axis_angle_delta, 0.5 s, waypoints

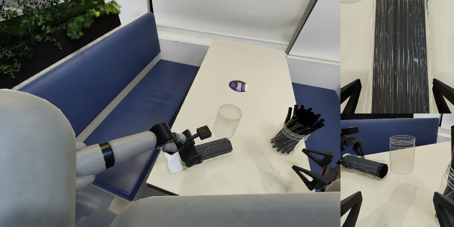R 333 -388 131, 74 67 -8, 67 -74 -1, 89. L 426 -51 40, 16 -55 -82, -96 -28 -1, 89. Base. Camera 64 58 648, 69 -1 -72, -2 -100 0

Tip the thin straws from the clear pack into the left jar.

right position: 0.0 0.0 0.0; gripper: 8.9
left position: -0.1 -0.2 -0.2; rotation: -0.98 -0.01 -0.20 0.2; gripper: 7.4
base: 0.0 0.0 0.0
